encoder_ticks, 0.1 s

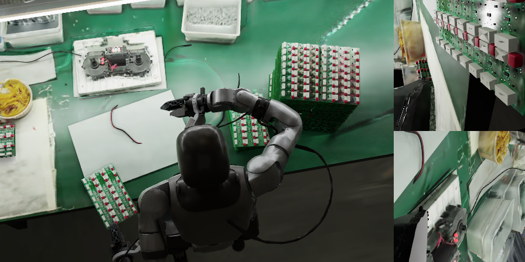R joints -65 -45 52 -8 -18 -23 31, 270 67 189, 14 88 -45, 8 44 89, 49. L joints 63 15 19 11 77 -29 62, -13 279 26, 94 18 -29, -29 -6 -96, 51. Camera -271 75 1504, 33 -6 -94, -17 -99 0
1311,1531,2641,1960,1847,1786,2395,49,2765,2217,2267,2172,2924,1722,2758,51

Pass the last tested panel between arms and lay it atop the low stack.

1311,1531,2641,1960,1846,1786,2395,50,2648,2208,2240,2392,2975,1746,2914,50
